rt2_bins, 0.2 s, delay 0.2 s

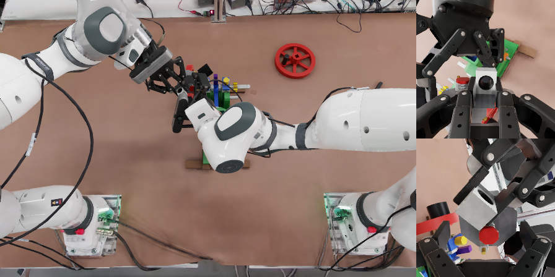R 392 99 321, 88 30 -36, 45 -30 85, 88. L 361 133 341, -31 -51 -81, -49 81 -32, 25. Camera -47 30 1042, 33 2 -94, -1 -100 -3

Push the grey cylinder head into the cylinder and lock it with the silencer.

0 128 128 128 128 128 127 0 128 128 128 128 128 128 255
